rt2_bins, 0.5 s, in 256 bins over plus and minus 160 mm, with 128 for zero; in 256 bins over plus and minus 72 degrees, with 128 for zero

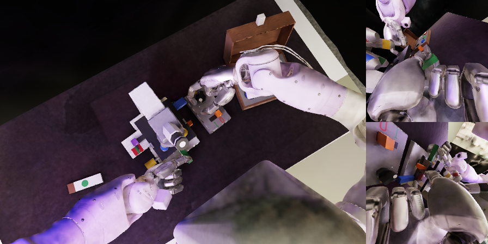R 404 -121 122, -31 63 -71, -93 -4 37, 32, tips -57 -74 198, -51 -111 196, -28 -76 100, -9 -79 93, 10 -87 83. L 292 -12 72, -19 -98 -7, -9 9 -99, 20, tips -47 82 195, -47 111 195, -23 75 103, -3 77 97, 16 85 87. Camera 247 38 952, 17 -11 -98, -54 -84 0

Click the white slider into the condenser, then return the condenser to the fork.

0 128 128 128 128 128 128 163 128 128 128 128 128 128 128 128 128 128 128 128 128 128 128 133 129 128 128 128 128 242 128 128 128 128 128 128 128 128 128 128 128 128 128 128 128
